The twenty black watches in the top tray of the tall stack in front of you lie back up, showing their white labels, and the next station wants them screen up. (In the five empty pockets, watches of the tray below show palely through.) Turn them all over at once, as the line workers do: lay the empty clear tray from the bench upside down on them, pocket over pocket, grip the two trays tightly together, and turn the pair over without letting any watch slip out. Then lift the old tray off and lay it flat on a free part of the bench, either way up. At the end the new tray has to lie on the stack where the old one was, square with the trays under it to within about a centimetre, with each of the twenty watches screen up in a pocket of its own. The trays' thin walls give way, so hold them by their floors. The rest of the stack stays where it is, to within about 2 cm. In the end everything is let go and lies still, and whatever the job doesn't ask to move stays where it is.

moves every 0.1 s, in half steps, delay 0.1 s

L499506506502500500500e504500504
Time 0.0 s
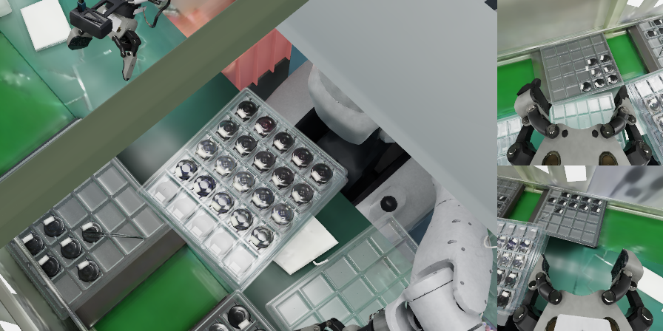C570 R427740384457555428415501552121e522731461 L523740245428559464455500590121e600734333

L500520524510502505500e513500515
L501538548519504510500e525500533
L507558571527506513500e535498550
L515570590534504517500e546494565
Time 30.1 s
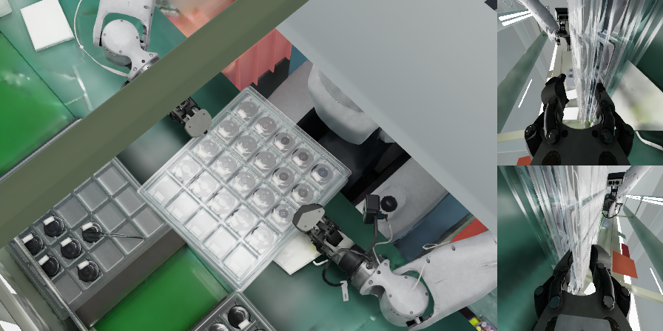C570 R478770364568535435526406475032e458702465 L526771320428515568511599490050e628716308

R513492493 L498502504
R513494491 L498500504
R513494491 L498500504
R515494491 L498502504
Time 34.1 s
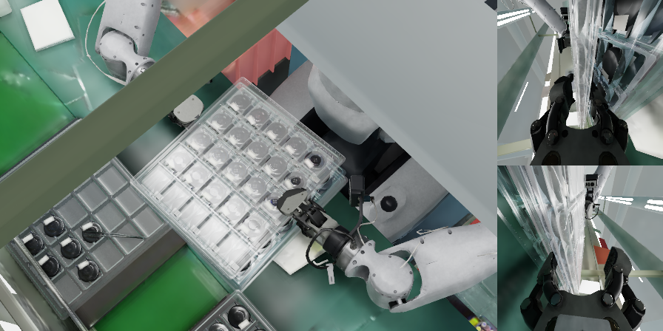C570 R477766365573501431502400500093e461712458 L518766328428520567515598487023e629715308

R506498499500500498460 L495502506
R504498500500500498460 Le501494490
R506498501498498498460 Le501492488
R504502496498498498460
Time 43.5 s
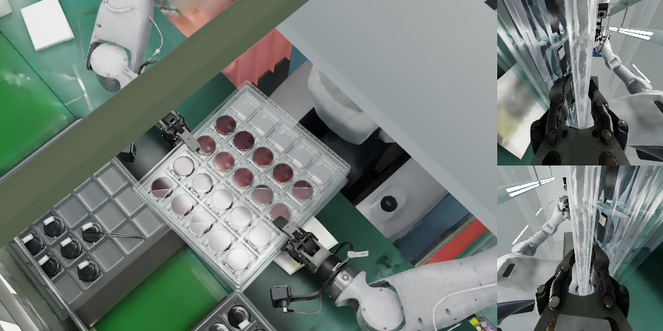C570 R475767353571514431490599509024e458711453 L515768316429514569489401509025e617710293

R504510502 L500504500
R504510502 L500506500
R504510502 L500506500
R504510502 L500504500
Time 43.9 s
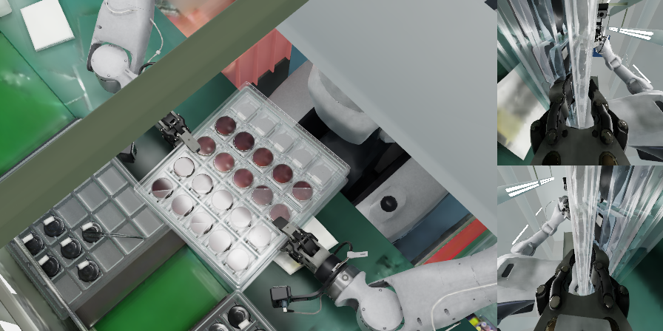C570 R475768353571514431490599509024e458712452 L515769316429514569490401509025e617711293

R500500500 L500500500
R500500500
hold
hold
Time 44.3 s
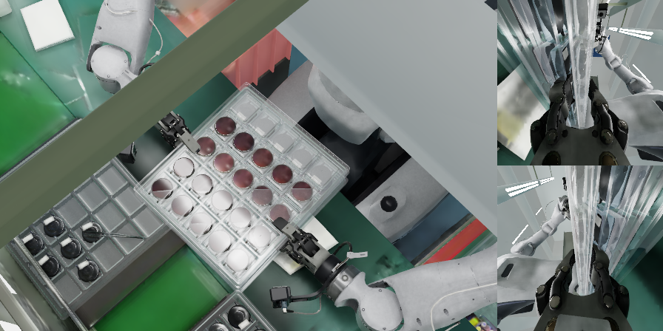C570 R475768353571514431490599509024e458712452 L515770316429514569490401509025e616711293

hold
R502498500504500504508 L500498500504500502490
R504496498507498509500 L500498500505500507490
R504496498515496516515 L500496500507500509490
R502494496516498518514 L500494502511500511490
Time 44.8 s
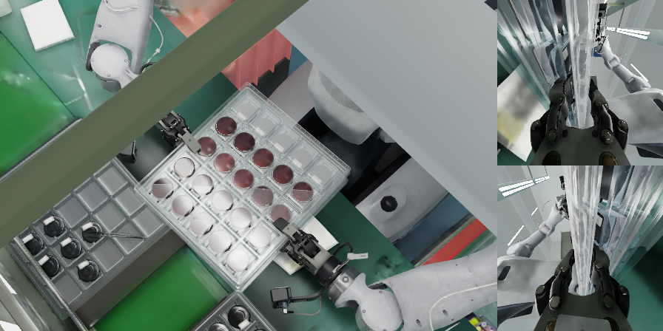C570 R476769353571523434483597516030e457709454 L515769316428509569493400506024e615712294

R498490498513500515513 L500494502509500511490
R494494503511500513505 L500496502507500509490
R487498509507500509500 L500496500504500504490
R481500512504502504500
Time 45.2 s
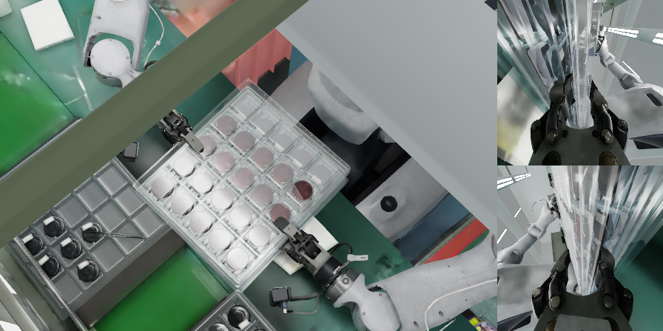C570 R476768353570534436475594523043e455706456 L515768316428502570499400501023e613715296

R474502518 L502500496e503508510
R470502521 L502500496e503508510
R466500523498502500500 L503502494
R466498521496502498500 L502502496
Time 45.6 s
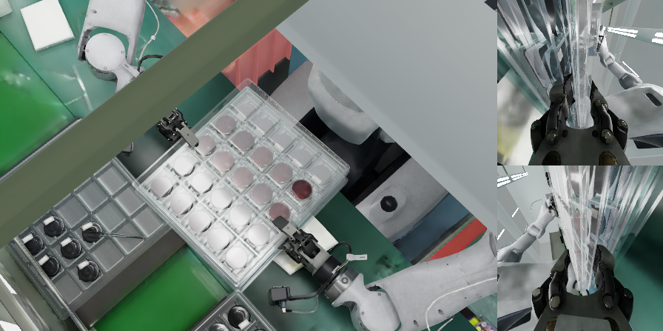C570 R472768357570534437475594523043e455704457 L514768316428501570499400500022e613716297

R473484513489504489500 L502500496
R481476510482504482500
R496480502482502478504
R507484491484502478500
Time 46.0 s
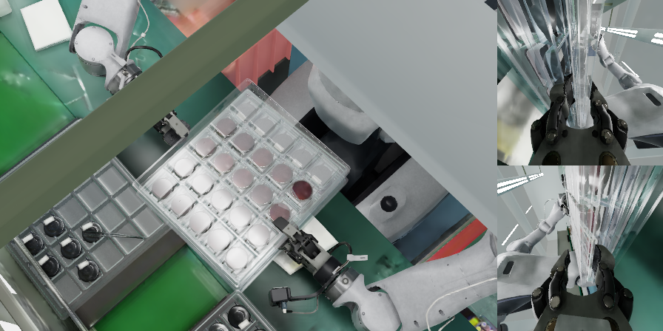C570 R469763359572521434484598513044e455705457 L514768316428501570499400501022e613716297

R514492483487502487500
R514502485495502493500
R511502487497502494500
R507502489
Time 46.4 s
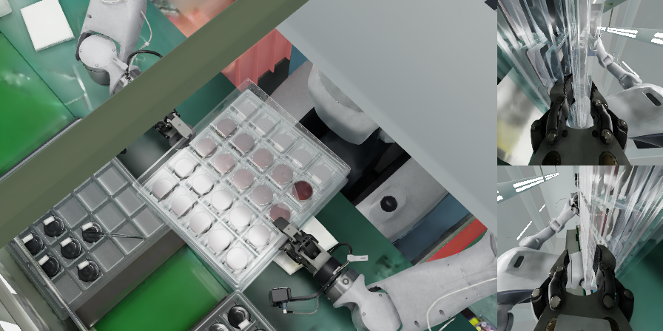C570 R473761356573508432494600505046e456709454 L514768316428501570499400501022e613716297

R505504492
R505504492 Le501506508
R507504493 Le501508510
R509504493
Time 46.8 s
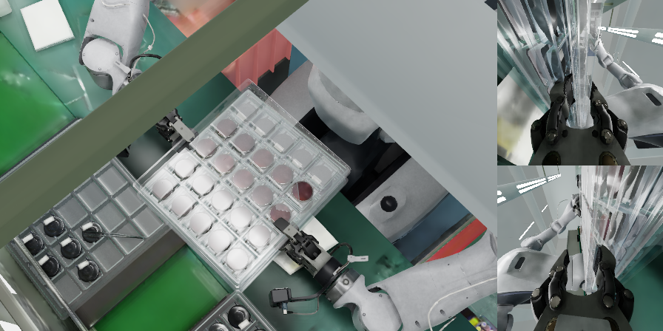C570 R474761354573507432494600504046e457710453 L515768316428502570499400501022e613716297

R509504495
R504504498500500498460
R500504500500500498460
R498506500502502500466
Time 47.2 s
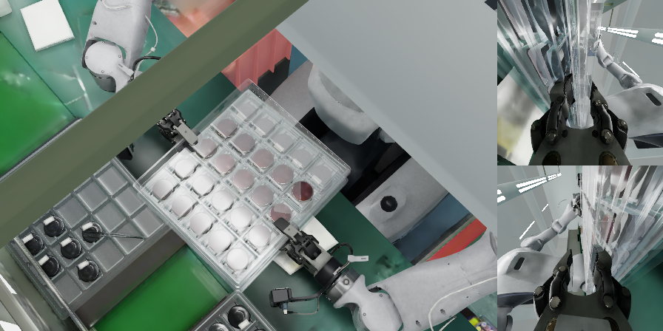C570 R475760353574507433495600504023e457710453 L515768316428501570499400501022e613716298

R498504500502502500486
R496504502500502500491
R496504502500502500491
R498502500500500500491
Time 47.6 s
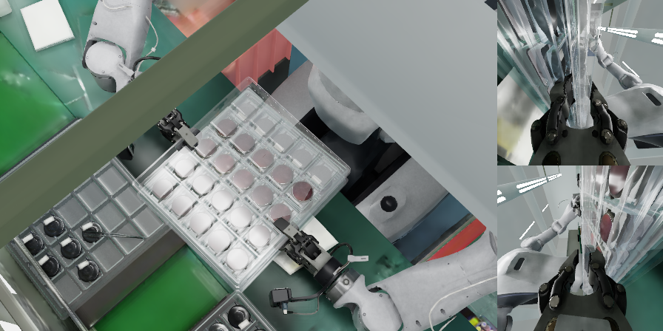C570 R475761353573507432495600504009e457711453 L515768316428501569499400501022e613716298

hold
hold
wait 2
L498498502493500493505
L498496504485498484500
